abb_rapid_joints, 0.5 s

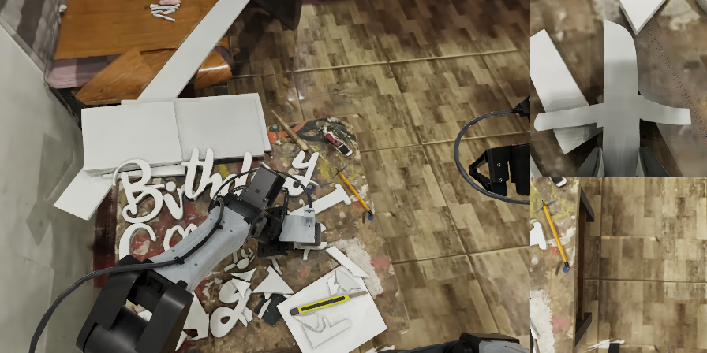R joints -12 77 99 -84 -7 -11, 277 -352 312, 48 1 -88, 0 -100 -1, 98. L joints -40 122 82 -33 31 58, 289 -44 23, -14 -55 -82, -97 23 1, 18. Camera 91 54 800, 43 -7 -90, -17 -99 0
T_ROB_R: MoveAbsJ [-12.5,77.3,98.7,-83.7,-6.7,-10.8], vmax, fine, tool0;
T_ROB_R: g_MoveTo 98.2;
T_ROB_L: MoveAbsJ [-40.3,122.0,81.7,-32.6,30.7,58.1], vmax, fine, tool0;
T_ROB_L: g_MoveTo 18.0;

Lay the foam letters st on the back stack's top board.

T_ROB_L: MoveAbsJ [-35.3,113.2,84.2,-38.1,30.1,55.0], vmax, fine, tool0;
T_ROB_L: g_MoveTo 13.9;
